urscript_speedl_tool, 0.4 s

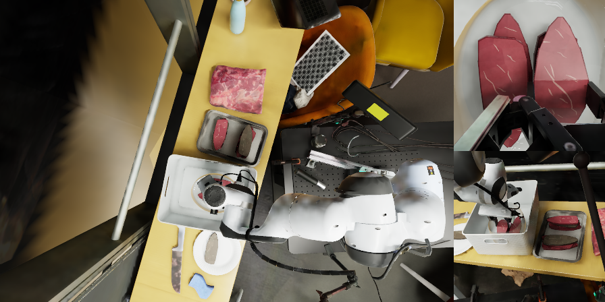R -52 1115 -177, -3 98 -17, -16 -18 -97, 56. Camera 1175, 0 100 3, 100 0 0

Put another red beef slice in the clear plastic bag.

speedl(in_tool([0.001, 0.000, 0.000, 0.00, 0.00, 0.00]), a=5)
rq_move(155)
